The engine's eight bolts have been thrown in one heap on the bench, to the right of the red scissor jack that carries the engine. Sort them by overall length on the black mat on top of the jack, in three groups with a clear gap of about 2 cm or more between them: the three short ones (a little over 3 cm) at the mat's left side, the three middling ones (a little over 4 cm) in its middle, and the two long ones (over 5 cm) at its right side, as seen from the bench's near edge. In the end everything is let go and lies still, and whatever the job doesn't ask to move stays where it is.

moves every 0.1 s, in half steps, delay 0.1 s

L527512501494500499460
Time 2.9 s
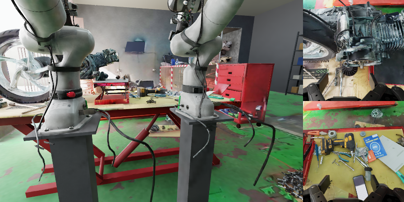C513 R551469527488589544598503521090e568422378 L379468489491589545598500521089e426422346

L555524499492502498460
L582536500486502497460
L576528502488502496460
L580530501488502496476
L585530500488500493481
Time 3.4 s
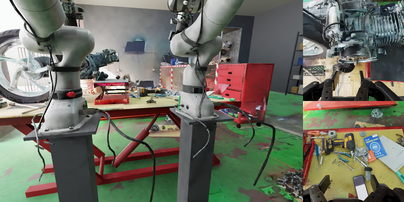C513 R551469527488589544598503521090e568422378 L387472489490591540598501520041e426422346

L595536501486500493500
L576528502488500493500
L579530502487502495500
L583534502486502493500
L595538501483502492500
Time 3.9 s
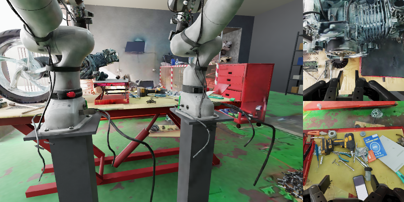C513 R551469527488589544598503521090e568422378 L400478489492594534598501520030e424421347

L578532500487502495500
L580532501485502496500
L585534500484500494500
L595536501483500492500
L578526500486500493500
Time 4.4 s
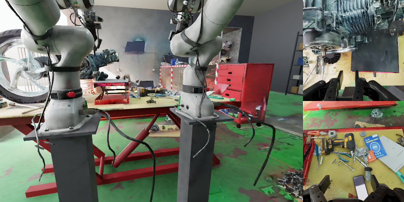C513 R551469527488589544598503521090e568422378 L413484489494596527598501519030e422418350

L582526503484502494500
L587526504484502494500
L600530505481500493500
L581522505484500494500
L584524506484500494500
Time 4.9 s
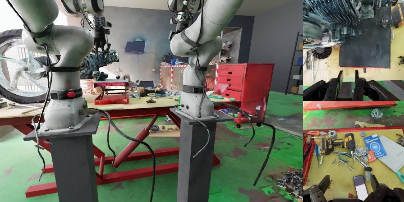C513 R551469527488589544598503521090e568422378 L426491488495598520598502518030e421413355

L588526505483500492500
L600530505481500493500
L583524504484502494500
L584524506484502494500
L582522507486500493500
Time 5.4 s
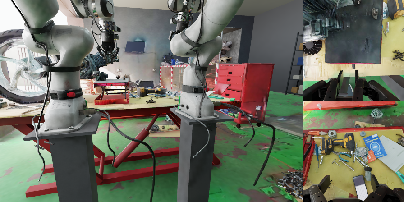C513 R551469527488589544598503521090e568422378 L439497488496599511599502517030e420407364

L579522507487500495500
L577520506488500493500
L561514507491500494500
L553510507493500493500
L546508507494498495500
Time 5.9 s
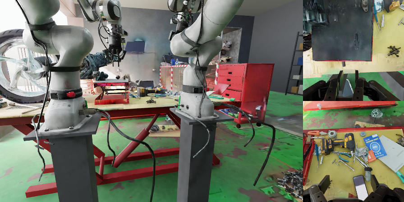C513 R551469527488589544598503521090e568422378 L449501488497600505599502515030e421403372

L545508506494498495500
L544506504494498495500
L544506504494500495500
L542506505494500495500
L542506505496498493500
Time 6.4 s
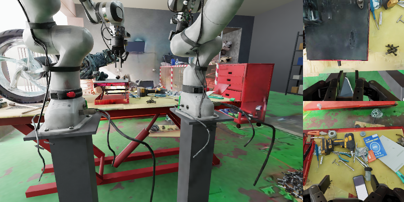C513 R551469527488589544598503521090e568422378 L452503488497600502599502515030e421401376

L539506505497498495500
L534502504497498495500
L529500504
L527498504
L524498503
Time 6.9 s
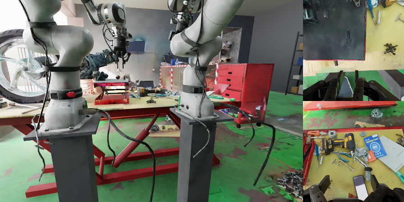C513 R551469527488589544598503521090e568422378 L455504489498600501599502515030e421400378

L523498501
L523498501
L518498502
L514498503
L507500503
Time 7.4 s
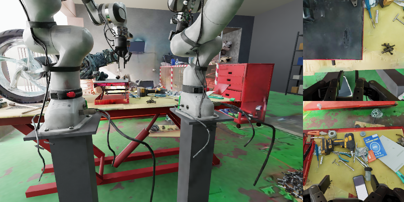C513 R551469527488589544598503521090e568422378 L457503489499600500599501516030e421400379

hold
hold
hold
hold
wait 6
L521514503500512500488
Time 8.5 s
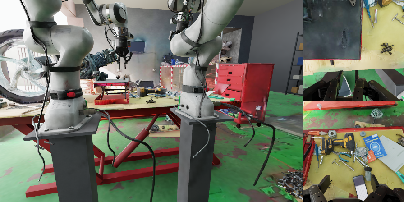C513 R551469527488589544598503520090e568422378 L458504489500600499599500516030e421399381

L546532507500524500488
L559542508500530500488
L570558511498538501500
L572566514497542499500
L563564515496540501500
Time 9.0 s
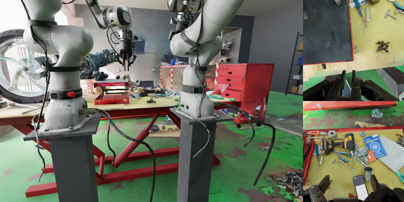C513 R551469527488589544598503520090e568422378 L466508490500600502600500505018e422398386

L560568517496542501500
L558572518497546502500
L550566520498544504500
L551572518499544506500
L553576517499546506500
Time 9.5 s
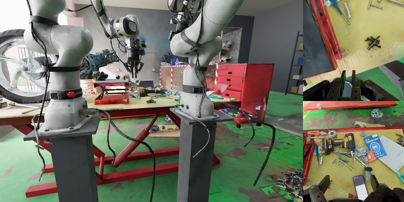C513 R551469527488589544598503520090e568422378 L478520491502600501599499483018e423396400

L548572518498544504500
L550578517498544504500
L551582518498546501500
L547576516498544501500
L546576515498542501500
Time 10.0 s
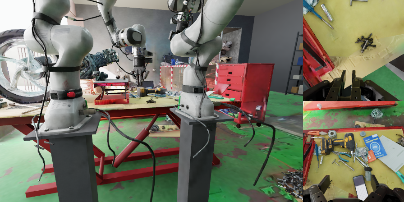C513 R551469527488589544598503520090e568422378 L486533493500600501592500462018e425397417

L542572512498540501500
L539564512498538501500
L534554511499532503500
L527546511501528502500
L521538513501524502500
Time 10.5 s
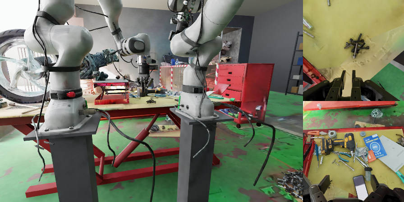C513 R551469527488589544598503520090e568422378 L493544494501600499584499445018e427401433

L515532512501520502500
L511528509502520503500
L510524510502518503500
L510524510502518503500
L510524510504518502500
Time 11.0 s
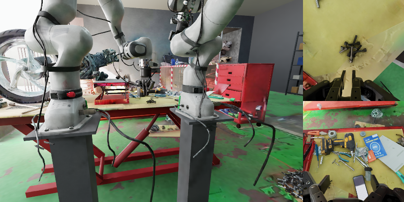C513 R551469527488589544598503520090e568422378 L496549494501600499580499439018e428404439

L508522509504516502500
L506518508503514501500
L503514508501512502500
L500510507502510503500
L500508507502510503500
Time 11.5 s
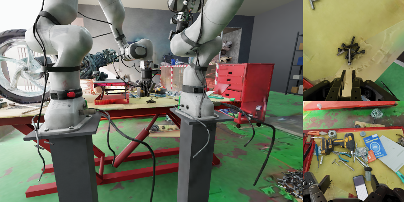C513 R551469527488589544598503520090e568422378 L497551495501600499578499437018e428405442

L498506508502512503500
L497506507502510503500
L499506506502508503500
L499506503501506502500
hold
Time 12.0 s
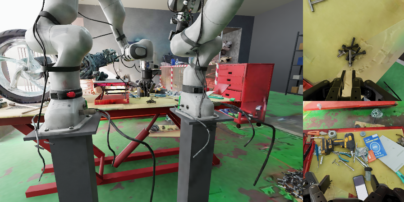C513 R551469527488589544598503520090e568422378 L497551496500600500576500434018e429406443

hold
hold
hold
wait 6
L501514502
L502528503
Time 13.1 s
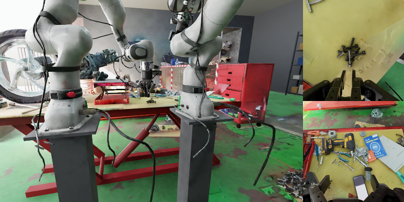C513 R551469527488589544598503520090e568422378 L498552496500600500575500433018e429406444

L505540504
L511540502
L516540502
L516534502
L513530501
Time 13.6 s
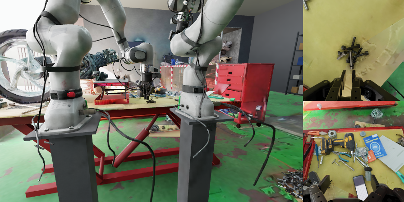C513 R551469527488589544598503520090e568422378 L497557496499600500573501432018e430408447

L513526501
L512524499
L512522499
L512520499
L510516500
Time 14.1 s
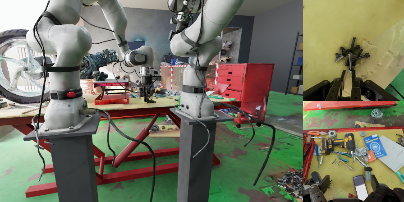C513 R551469527488589544598503520090e568422378 L497561496499600500573501431018e431410450

L510512500
L508510502
L510508500
L510506500
L509506499
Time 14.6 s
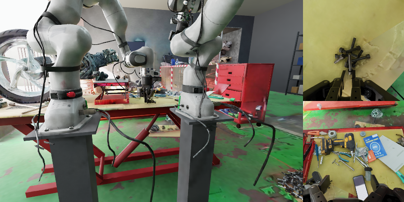C513 R551469527488589544598503520090e568422378 L497562497499600500573501432018e432411451

L506504498
hold
hold
hold
hold
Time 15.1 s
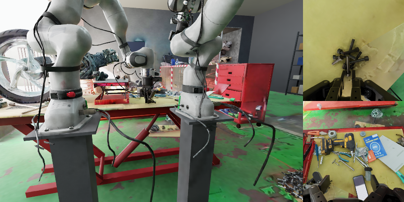C513 R551469527488589544598503520090e568422378 L498563496500600500575500434018e432412451

L498498501500502500482
L500498500500502500482
L500498500500502500483
L499498498500502500489
L499498498500502500489
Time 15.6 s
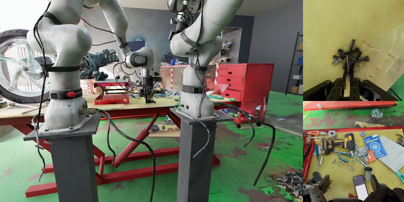C513 R551469527488589544598503520090e568422378 L498563497500600500575500433010e432412451

L499498498500502500489
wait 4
L499484498
L499470498
L496450501500512500490
L488432503500522500490
L473424504499532503490
L462424504498540504490
L451430499498544504490
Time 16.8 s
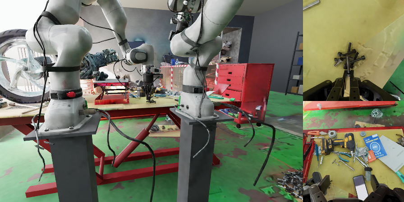C513 R551469527488589544598503520090e568422378 L499556498501600501564500424010e430409448

L445438497497546502490
L441444494497546502490
L439448493497548502490
L439450493498546504490
L441450492498544504490
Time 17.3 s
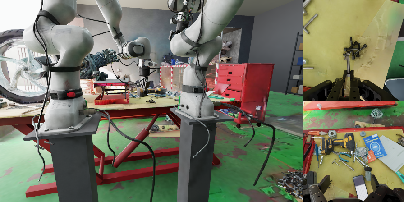C513 R551469527488589544598503520090e568422378 L493547501501600501536501407010e425404441

L449456489499536503490
L458462488499530503490
L467472484499516503490
L476482482497508502490
L482488481
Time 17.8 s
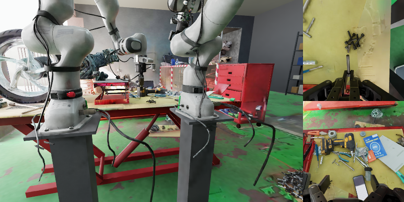C513 R551469527488589544598503520090e568422378 L487541503500600502515502401010e423401435

L486490483
L486490483
L487490485
L487490487
L490492492
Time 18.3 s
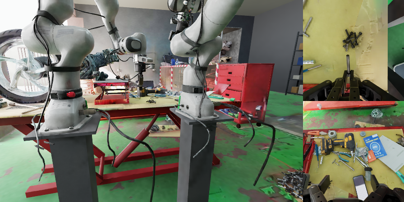C513 R551469527488589544598503520090e568422378 L486541501500600500513500401010e423401433

L494494495
L498498497
hold
hold
L504502502
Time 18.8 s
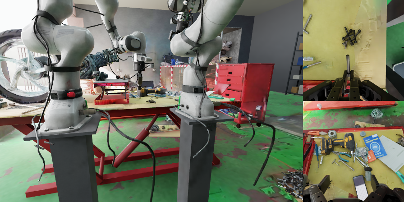C513 R551469527488589544598503520090e568422378 L485539500500600500514500401010e424400430

L504502502
L504502502
L504502502
L504502502
L504502502
L504502502
L492460506499500506490
L481416511498500511490
L460378515498500518490
L446352520503500522490
L427372513506500523490
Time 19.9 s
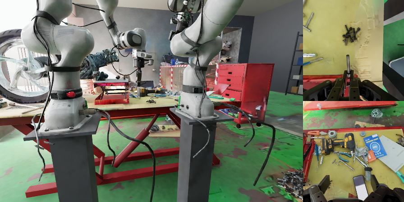C513 R551469527488589544598503520090e568422378 L482531501496600496514497401010e424398426

L414402508505500521490
L404434505502500518490
L397466505501498516490
L392486505500498514490
L392500501500498514490
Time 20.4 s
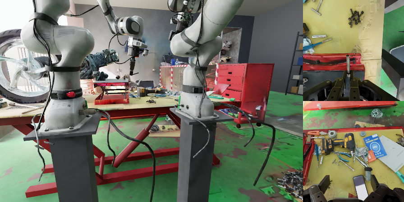C513 R551469527488589544598503520090e568422378 L468515503484599497514499401010e425396412

L415502500502500513490
L422506500503500515490
L429510502504502517490
L427512503504502517490
L431510506506502515490
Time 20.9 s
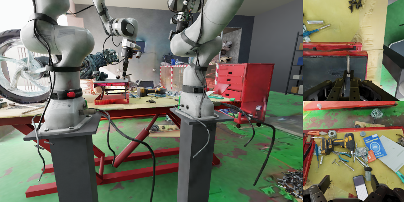C513 R551469527488589544598503520090e568422378 L457517502481598494516497401010e425396410

L442514508506502513490
L452514511508504512490
L462516511508504509490
L467516512508504509490
L471516515508504509490
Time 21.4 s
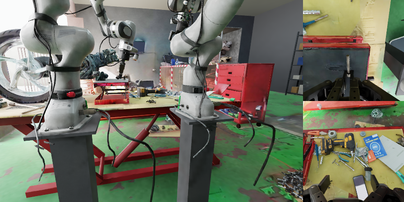C513 R551469527488589544598503520090e568422378 L451521502478597493516496401010e424396410

L474518515508504509490
L478514515507502507490
L481514515507502507490
L484514516506502505490
L485512517506502505490
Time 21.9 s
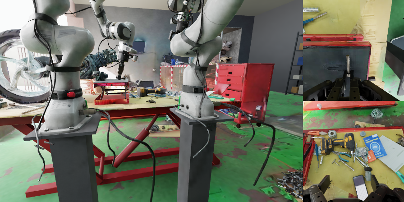C513 R551469527488589544598503520090e568422378 L449522501477597494515497401010e424396410

L485512517506502505490
L485510517506502505490
L485510517506502505490
L485510517504502507490
L487510516504502507490
L489508512504500507490
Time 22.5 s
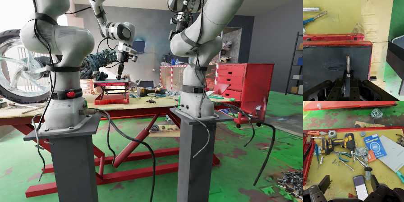C513 R551469527488589544598503520090e568422378 L449523502476597495514498401010e424396411

L494508509
L498506504
hold
hold
L501496502
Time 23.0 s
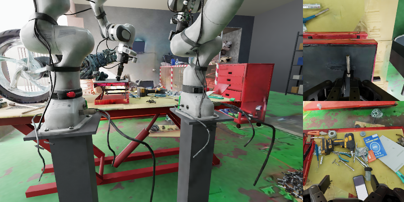C513 R551469527488589544598503520090e568422378 L447524503474597496515500401010e424396412

L501496502
L503496501
L503496501
L503496501
L503496501
L501496502
L500496500
hold
L499496498500500500514
L499498498500500500507
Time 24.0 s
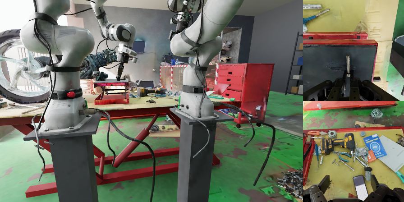C513 R551469527488589544598503520090e568422378 L448524503474597496515500401010e424396413

L499498498500500500507
hold
hold
hold
hold
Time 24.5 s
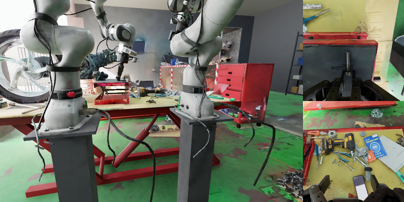C513 R551469527488589544598503520090e568422378 L448524504474597497515500401017e424396412

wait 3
L502482499
L505466497
L534448494501508497500
L563436489500516493500
L590448483498522489500
L602464479497526488500
L601482478495526486500
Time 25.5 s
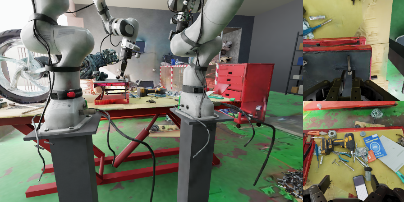C513 R551469527488589544598503520090e568422378 L456516504475597500508503400017e425396408

L602502479494526487500
L601514482493526486500
L604524485492526484500
L605544491490528482500
L605562494489528481500
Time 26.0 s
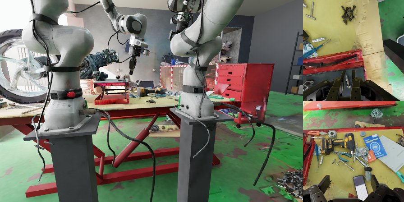C513 R551469527488589544598503520090e568422378 L472514500479598506492504400017e426396407

L600574498488528482500
L592584500489528483500
L585590505490530485500
L581592505490530485500
L580596504490528485500
